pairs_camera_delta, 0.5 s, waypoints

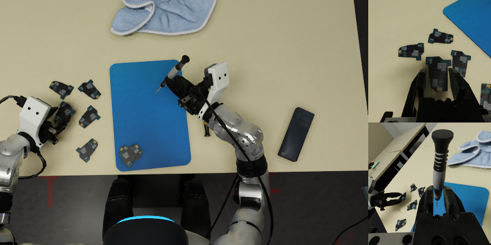R -28 -99 719, -71 -62 34, 66 -42 62, 14. L -313 -22 804, 34 -52 78, 86 51 -3, 35. Camera 855, 9 -18 -98

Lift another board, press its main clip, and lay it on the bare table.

R: position x=+0 y=+0 z=+0 rotation rx=+0.1 ry=-0.1 rz=+0.0 grip=-14 | L: position x=-26 y=+8 z=+20 rotation rx=-0.5 ry=-1.3 rz=-1.6 grip=-16
